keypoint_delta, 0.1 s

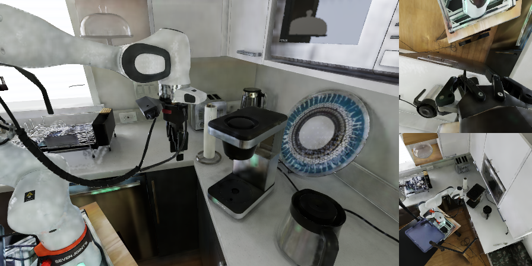R -78 330 524, -4 99 -10, -41 7 91, 61. Camera 601, -1 44 90, 100 2 0

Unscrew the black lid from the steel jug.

R514510463496501507522499507
